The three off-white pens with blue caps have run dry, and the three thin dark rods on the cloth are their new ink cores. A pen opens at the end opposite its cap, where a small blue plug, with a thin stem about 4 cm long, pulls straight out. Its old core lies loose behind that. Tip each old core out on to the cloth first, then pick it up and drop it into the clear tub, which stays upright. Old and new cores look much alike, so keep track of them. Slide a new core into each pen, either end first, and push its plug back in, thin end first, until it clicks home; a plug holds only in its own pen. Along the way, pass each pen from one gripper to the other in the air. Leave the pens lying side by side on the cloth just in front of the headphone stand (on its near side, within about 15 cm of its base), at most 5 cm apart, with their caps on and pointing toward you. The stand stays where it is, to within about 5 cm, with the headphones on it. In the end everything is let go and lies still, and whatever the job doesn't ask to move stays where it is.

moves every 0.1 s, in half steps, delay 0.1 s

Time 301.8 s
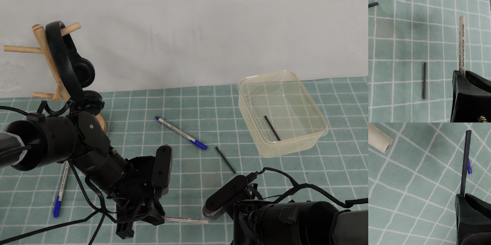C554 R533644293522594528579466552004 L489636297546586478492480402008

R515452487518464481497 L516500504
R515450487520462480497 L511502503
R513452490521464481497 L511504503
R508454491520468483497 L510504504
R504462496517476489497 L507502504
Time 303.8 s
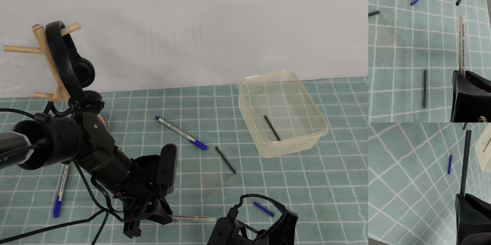C554 R534635287525580555540440569004 L492636297549585478492479402008

hold
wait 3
R494502500
R489504497500498500497
R490504499
R490508496
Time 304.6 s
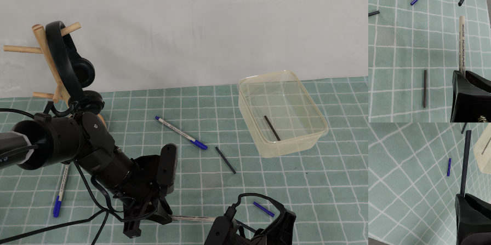C554 R532634287523580555541441569004 L492636297549585478492479402008

R490510496499498499497
R493510496
R497508497
R499508499
R501508499
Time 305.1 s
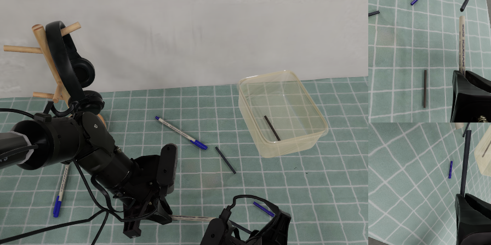C554 R531634287522580556540441570004 L492636297549585478492479402008

R501508499
R501508499
R501506499
R501504499
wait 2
R496504499
R491504497500498500497
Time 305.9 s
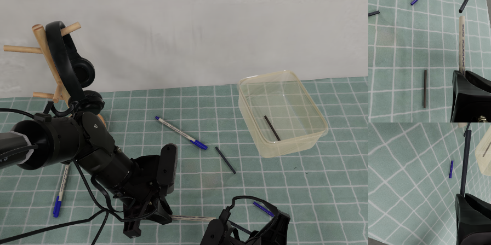C554 R531635287523580555540440570004 L492636297549585478492479402008

R491502497
R490500499
R490500499
R489500500
R489500500
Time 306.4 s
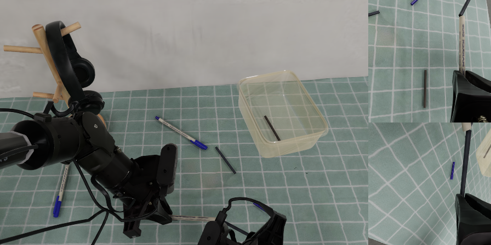C554 R529635287523580556539440570004 L492636297549585478492479402008

R492500500500498503497
R491498497
R493498496
R491498494
R493498493500496503497
R493498493
